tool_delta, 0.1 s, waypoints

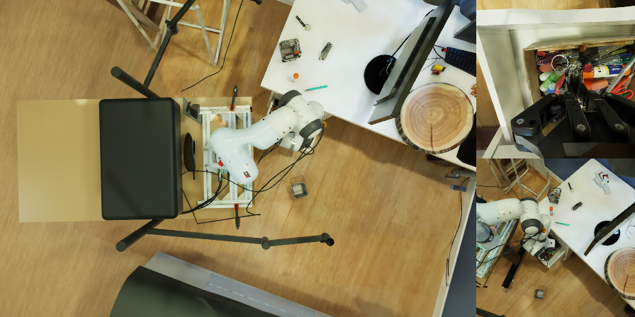R 281 2238 188, 2 100 6, -92 -1 39, 15. Camera 1982, -2 100 0, 100 2 0

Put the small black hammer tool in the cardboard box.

R499495535501500500485
